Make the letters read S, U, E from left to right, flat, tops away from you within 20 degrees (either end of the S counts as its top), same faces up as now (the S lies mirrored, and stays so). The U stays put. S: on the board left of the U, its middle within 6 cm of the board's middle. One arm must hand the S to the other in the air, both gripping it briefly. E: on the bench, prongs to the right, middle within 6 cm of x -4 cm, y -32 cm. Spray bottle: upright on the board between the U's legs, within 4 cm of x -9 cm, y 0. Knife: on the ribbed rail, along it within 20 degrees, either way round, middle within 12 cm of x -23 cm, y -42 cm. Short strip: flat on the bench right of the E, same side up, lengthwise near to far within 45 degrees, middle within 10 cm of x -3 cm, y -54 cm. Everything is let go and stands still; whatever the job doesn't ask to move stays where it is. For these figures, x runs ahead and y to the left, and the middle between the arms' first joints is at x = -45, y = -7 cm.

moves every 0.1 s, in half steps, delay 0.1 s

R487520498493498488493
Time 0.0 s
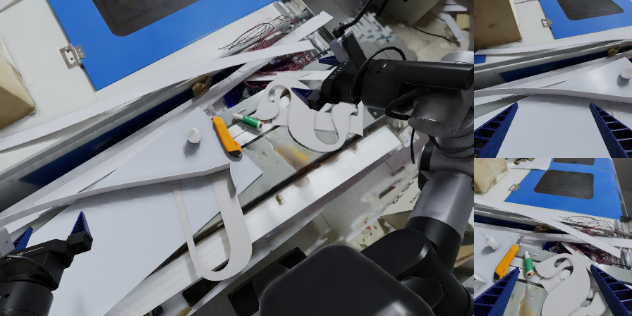C572 R544631343439556556568500573104e624634289 L410635260478558578596499528104e425626151

R473542497488494475493
R457572493480490458484
R443594492472488444487e415416554
R436604492469488437480e365440565
R432608491468486432486e322466561
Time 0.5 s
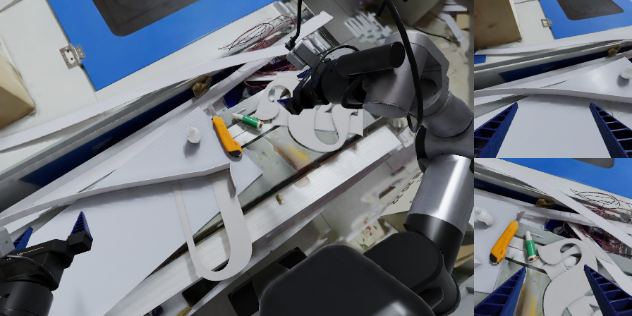C572 R534647341458581541561492579082e612622296 L410635260478558578596499528104e425626151

R428606489467486433480e305480540
R432598491469488437487
R448582495475492448485
R458568494478494457491
R477542502488498471492
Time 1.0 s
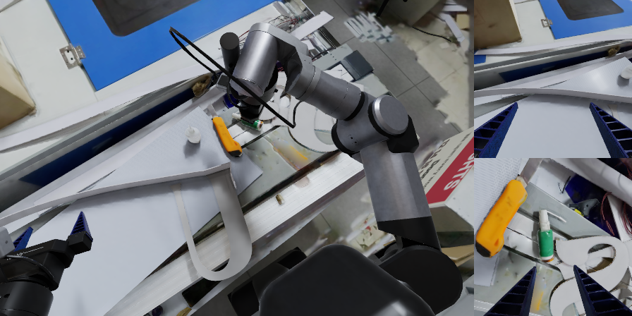C572 R517673338505599513543486589054e567617302 L410635260478558578596499528104e425626151

R486526500493502481500
R497510505497502491500
hold
R502498504e508492503
Re508492503
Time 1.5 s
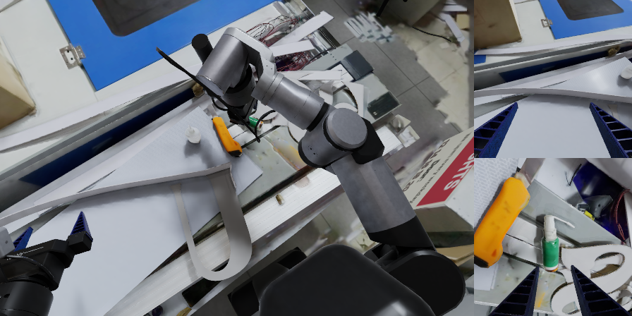C572 R515678338516598508541486590048e549616295 L410635260478558578596499528104e425626151

R504496505
hold
hold
hold
hold
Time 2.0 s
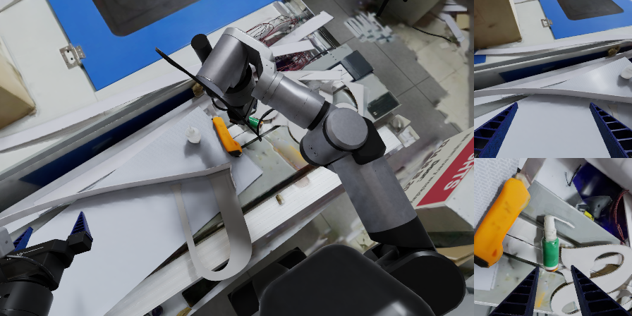C572 R515677338517598508541485590048e549615295 L410635260478558578596499528104e425626151

hold
hold
R493518503
R487534506499498502500
R491544503
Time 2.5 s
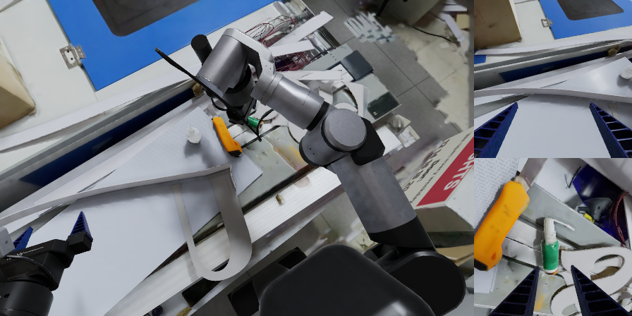C572 R514679339516598509540486590048e548616294 L410635260478558578596499528104e425626151

R498544503
R500538500
R501532498
R501518498501500498460
R501508496501498498460e507498504
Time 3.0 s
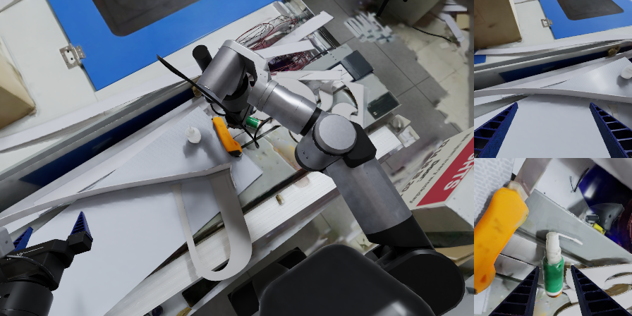C572 R513688339516598508540486590041e547620294 L410635260478558578596499528104e425626151

R501502498500498500467
R503502502501500498472
R502502501500500500472
R500502500500500500472
R499476497
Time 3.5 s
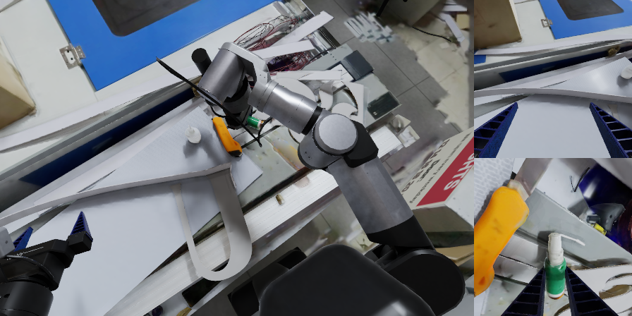C572 R513688339516598509540485591029e547619294 L410635260478558578596499528104e425626151

R501452498
R499438502
R499440502
R497464501
R496488499
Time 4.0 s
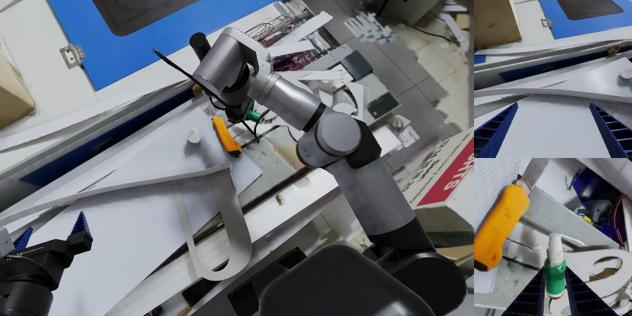C572 R513677339516598509540485591029e546614293 L410635260478558578596499528104e425626151

hold
hold
hold
R483490479502498511490
R468482458505496522490
R449470428509488537490
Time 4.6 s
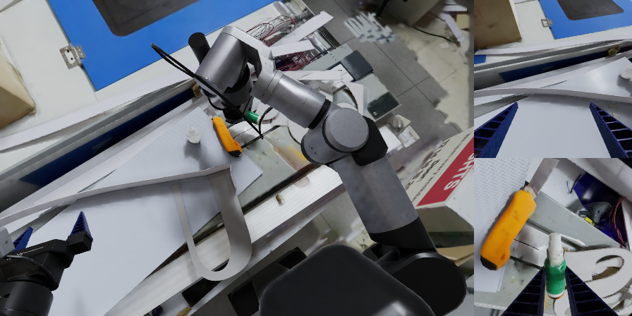C572 R511675337511599510542486590029e551613295 L410635260478558578596499528104e425626151

R431462405513486549490
R423454390513486556490e606480524
R425452384513484556490e588482512
R430460388517486554490
R427468385517486559490
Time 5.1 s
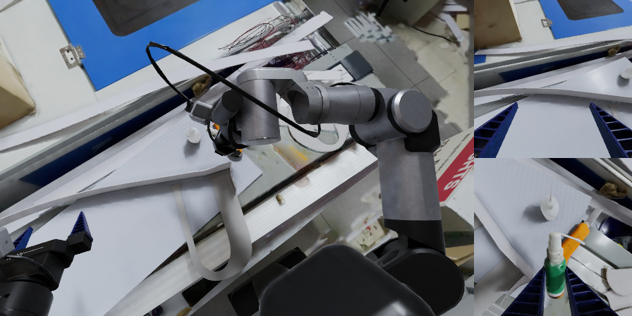C572 R492664313464591521539495592029e576612303 L410635260478558578596499528104e425626151

R433488387516484563490
R438504390515484565490
R445520387514484562490
R446528386514484562490e489648491
R466540399513484564490e518684469
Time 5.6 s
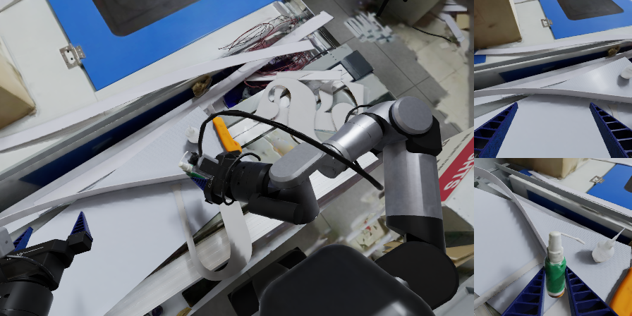C572 R473661288419551527531499595029e585625303 L410635260478558578596499528104e425626151

R485550409513486568490e559704438
R505560427509488559490e582682422
R518570435508490550490e592660407
R521570454504494531490e573612421
R518570469501496513490e549568443
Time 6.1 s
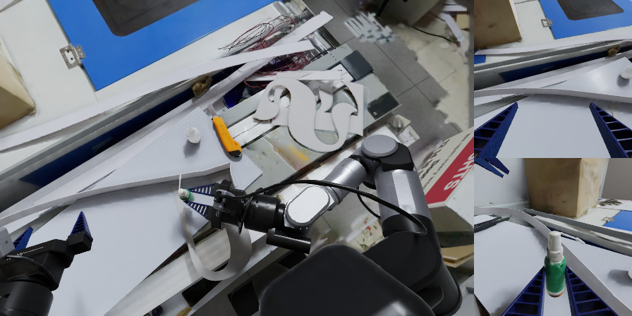C572 R470669275403511523523501597029e593657294 L410635260478558578596499528104e425626151

R509544487
R501508498
hold
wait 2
R501506498
R500510500
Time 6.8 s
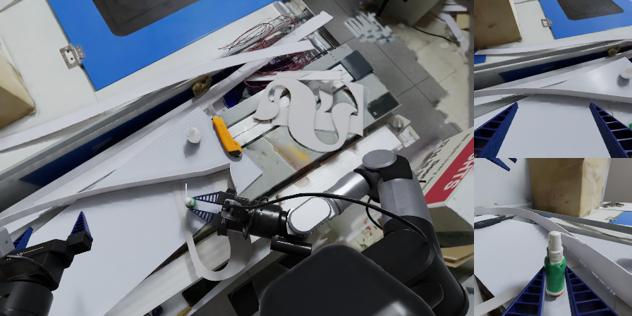C572 R471676273403508522522502598029e598665288 L410635260478558578596499528104e425626151

R500514500
R500514500
R500514500
R500512500
R502514501
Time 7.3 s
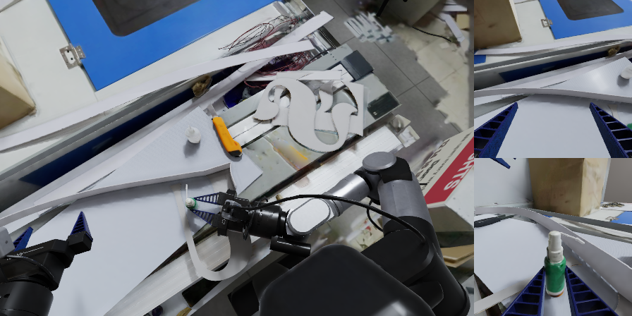C572 R471678272403507522522501598029e599666287 L410635260478558578596499528104e425626151

R500500500500500500490
hold
hold
hold
hold
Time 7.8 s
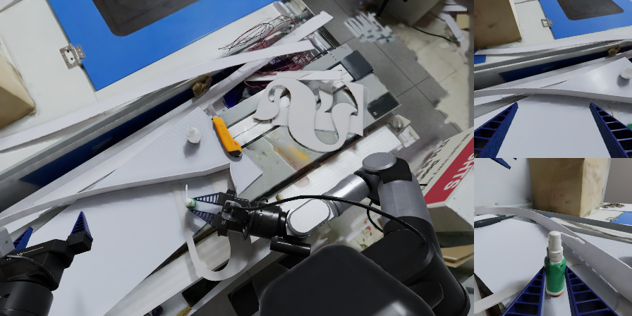C572 R471678272403507522522501598029e599666286 L410635260478558578596499528104e425626151

R500502500500500500532
R500502500500500500532
R500502500500500500526
R500500500500500500506
hold
hold
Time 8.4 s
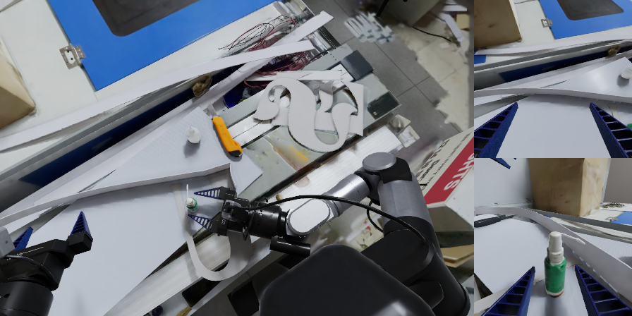C572 R471678272403507522522501598060e599663288 L410635260478558578596499528104e425626151

hold
R506488499499490490500
R511476498499482480500
R522446510500474467500
R532434516499468454500
R546424547502476442500e508214539
R558422572503484430500e505206489
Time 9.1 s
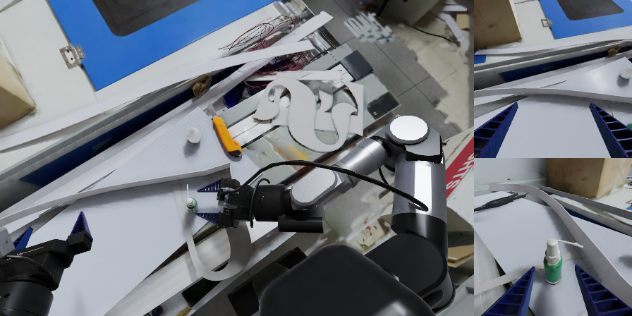C572 R476674273406534503504502600060e600635300 L410635260478558578596499528104e425626151

R580420605500496423500e516242458
R598406631496506418500e519292448
R617400650490518424505e534342448
R635396655484524430505e539382451
R644400649478528438506e538416460
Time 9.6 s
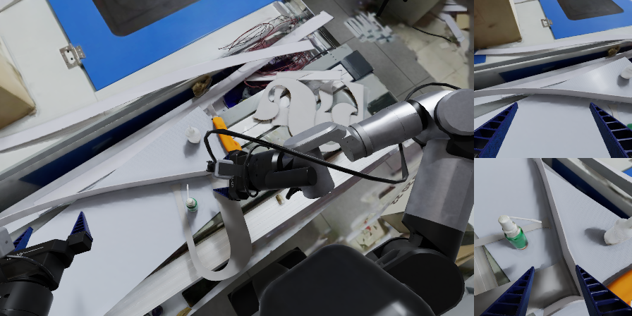C572 R489673292429570507505495600063e599605300 L410635260478558578596499528104e425626151

R647410637477528444500e529444471
R639430627477526454505e516470482
R609456619489526469500
R595490603498518477500
R594504590499510483500
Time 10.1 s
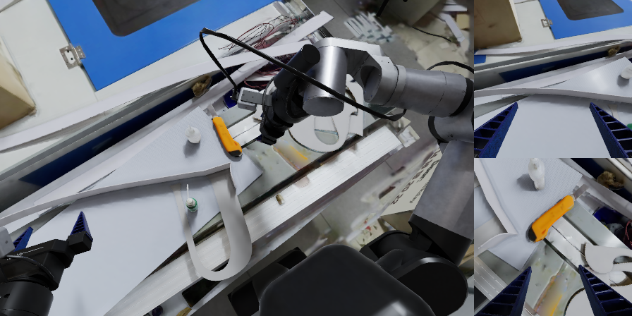C572 R520662323464593509525500597070e604596295 L410635260478558578596499528104e425626151

R603512587500506488500
R608514583502502494500
R608514580502502494500
R608516580500502493500e522526500
R608516580500502493500e513528506
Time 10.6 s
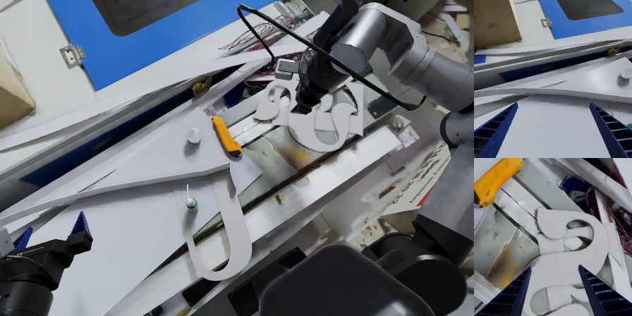C572 R547665345473596511526496597070e609599294 L410635260478558578596499528104e425626151

R607512582502502494500
R605510581
R602514578503502495500
R591514566502502494500
R574510555
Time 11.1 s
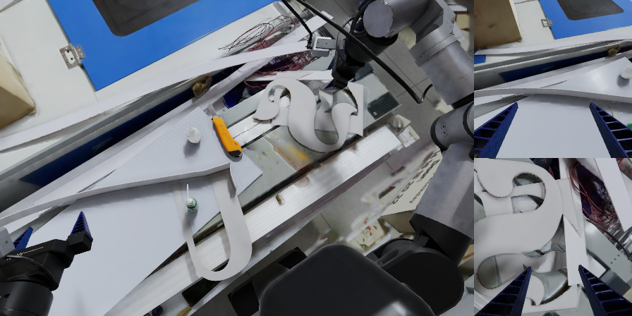C572 R573669366479597512524493597070e608604297 L410635260478558578596499528104e425626151

R550506537501502498500
R533504522
R515502510
R505500503
hold
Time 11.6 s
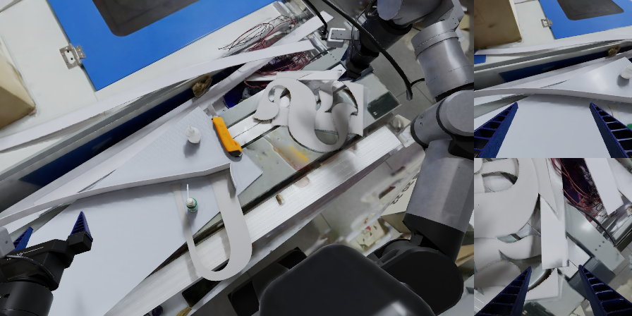C572 R583670373480597513524492597070e601607300 L410635260478558578596499528104e425626151

hold
hold
R496520502499500497500
R491540506
R488548507
R488546507500502500500
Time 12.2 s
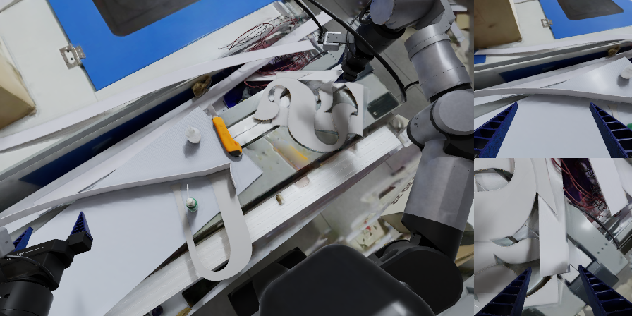C572 R582675374481597513524492597070e600609301 L410635260478558578596499528104e425626151

R492536505
R494528501
R496516502500500500460
R497506501500500500460
R500500500500500500460
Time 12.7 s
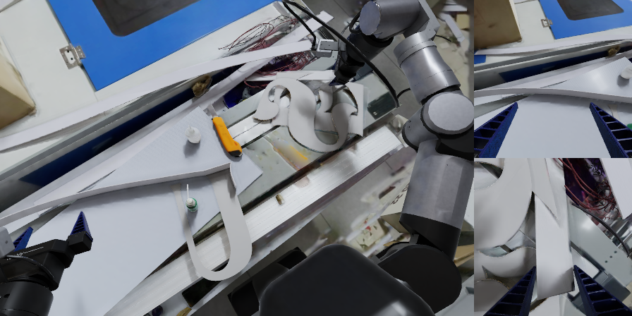C572 R580682375482597513525491596052e599612301 L410635260478558578596499528104e425626151

R500500500500500500460
R500500500500500500460
R500500500500500500460
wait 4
R520492491501504498490
R540484483501508498490
